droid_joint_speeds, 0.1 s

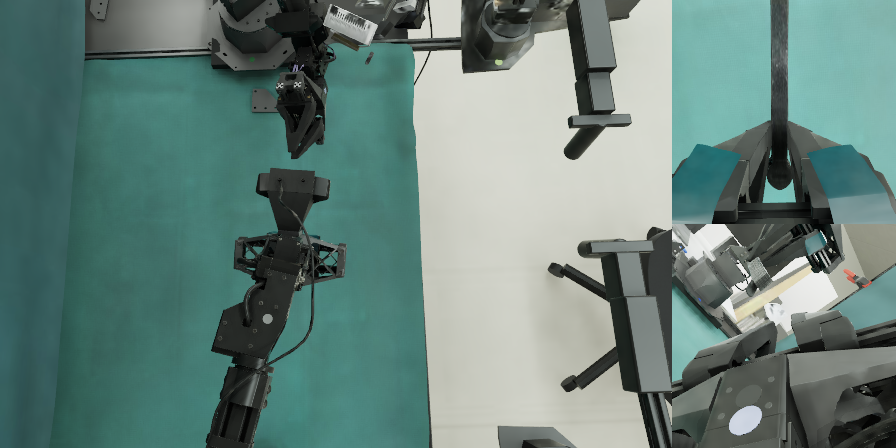R joints 42 7 64 49 -90 -89, -97 -124 205, 14 96 24, 21 -26 94, 14. L joints -15 2 2 4 67 -10, -98 47 226, -3 -30 -95, -99 11 0, 7. Camera -158 181 984, 0 -22 -98, -100 3 -1

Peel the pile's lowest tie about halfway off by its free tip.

[-0.01, 0.00, 0.00, -0.01, 0.00, 0.00, 0.80, 0.00, 0.00, 0.00, 0.00, 0.00, 0.00, 1.00]
